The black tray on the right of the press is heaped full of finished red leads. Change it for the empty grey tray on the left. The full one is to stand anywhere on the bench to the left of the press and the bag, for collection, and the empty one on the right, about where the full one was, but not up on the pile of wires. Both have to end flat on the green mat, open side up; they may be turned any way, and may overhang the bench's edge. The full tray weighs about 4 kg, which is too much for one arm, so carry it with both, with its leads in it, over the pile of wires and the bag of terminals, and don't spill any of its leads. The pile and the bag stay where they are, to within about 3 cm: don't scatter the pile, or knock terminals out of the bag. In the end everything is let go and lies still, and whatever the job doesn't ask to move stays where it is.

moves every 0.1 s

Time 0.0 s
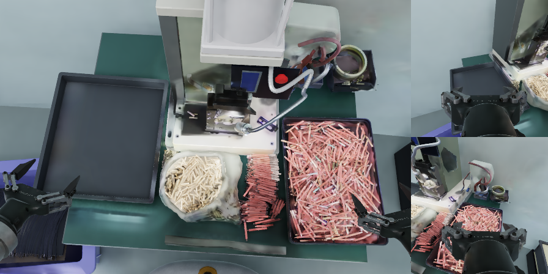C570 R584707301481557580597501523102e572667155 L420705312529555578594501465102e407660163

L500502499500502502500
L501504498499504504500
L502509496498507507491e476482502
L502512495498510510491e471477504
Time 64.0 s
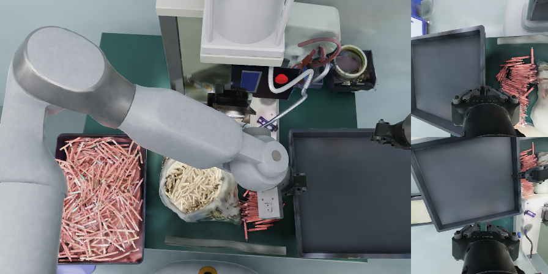C570 R586703324497597525403492523013e638610234 L550735302543590501410543499011e443618319

L498527509
L500519507499499500491
L500516505
L499515501
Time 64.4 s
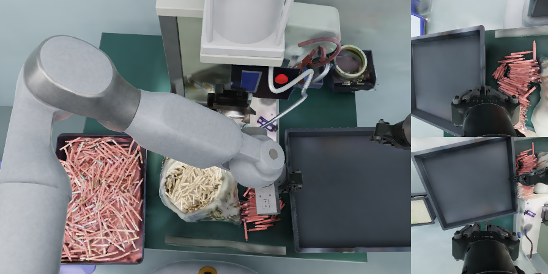C570 R586703324497597525403492523013e638610234 L550742305543590501410543498011e444623319

L499514499
L499512499
L499510499
L499509499
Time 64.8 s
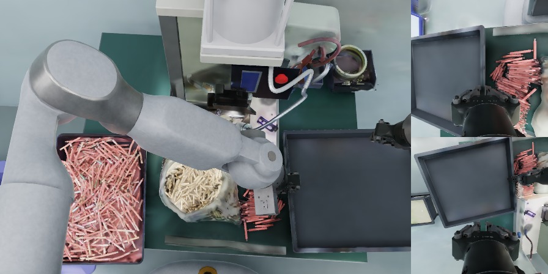C570 R586703324497597525403492523013e638610234 L550745305543590501410543498011e445625318

L500509498
L500509499e507501500
L500508499e507499500
L499504499
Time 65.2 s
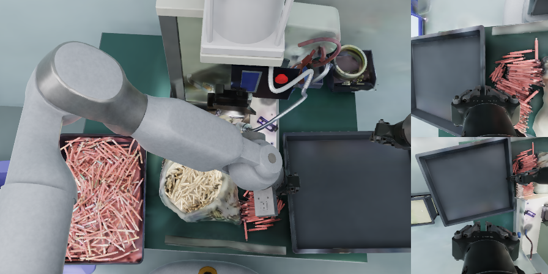C570 R586703324497597525403492523013e638610234 L550748305543590501410543498011e446625318

L499502499
L499502499
L499502499
L499502499
hold
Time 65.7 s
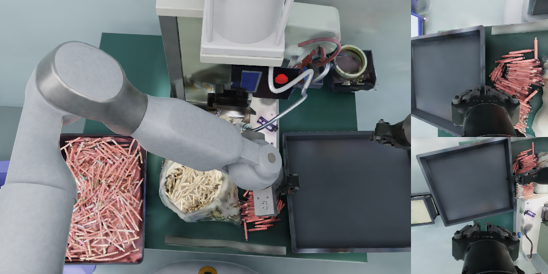C570 R586703324497597525403492523013e638610234 L550748305543591501410543498011e446625318

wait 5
L500502499
L500503499
L499501500500499501514
L499500500500499501511
L496495500501500500508
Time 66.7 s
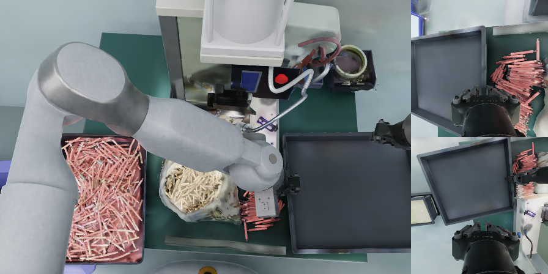C570 R586703324497597525403492523013e638610234 L551748305543590501410543498020e446625318

L492490500
L488481499
L486473498
L486465492
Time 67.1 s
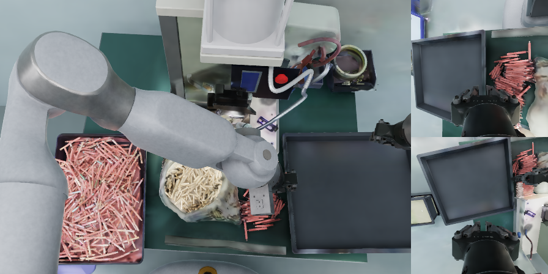C570 R586703324497597525403492523013e638610234 L547739305543590502410543498020e442619319

L489460486
L493461482
L495466482
L496482488
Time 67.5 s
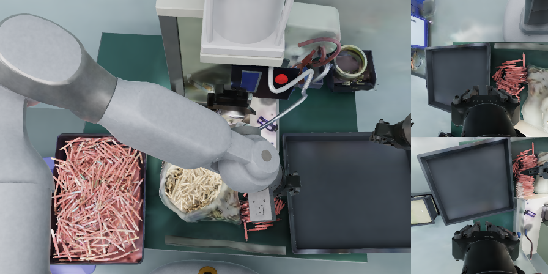C570 R586703324497597525403492523013e638610234 L546724299543590501410543498020e437610318

L497495495
L495502500
L496502500
L497502500
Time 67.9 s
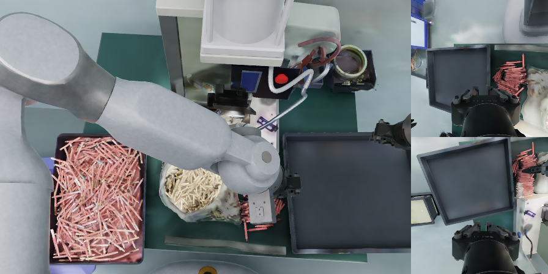C570 R586703324497597525403492523013e638610234 L545723299543590501410543498020e437609318

L498501500
hold
hold
hold
